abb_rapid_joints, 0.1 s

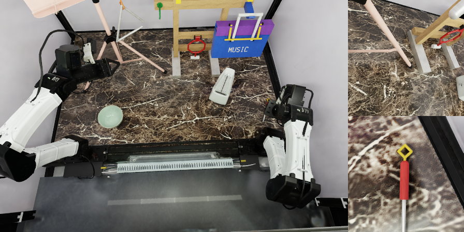R joints -15 30 28 -59 4 7, 150 -457 91, 45 -22 -87, -43 -90 0, 29. L joints -21 62 54 -25 16 -28, 308 231 246, 65 -55 -52, -25 -81 53, 49. Camera -189 -3 878, 38 -1 -92, -4 -100 -1
T_ROB_R: MoveAbsJ [-15.1,29.7,28.4,-58.7,4.1,6.7], vmax, fine, tool0;
T_ROB_R: g_MoveTo 29.1;
T_ROB_L: MoveAbsJ [-20.7,62.1,54.1,-24.7,15.6,-28.4], vmax, fine, tool0;
T_ROB_L: g_MoveTo 49.5;

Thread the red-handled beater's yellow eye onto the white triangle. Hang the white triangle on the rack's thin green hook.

T_ROB_R: g_MoveTo 30.3;
T_ROB_L: MoveAbsJ [-23.7,58.2,51.7,-15.4,9.2,-16.9], vmax, fine, tool0;
T_ROB_L: g_MoveTo 43.9;
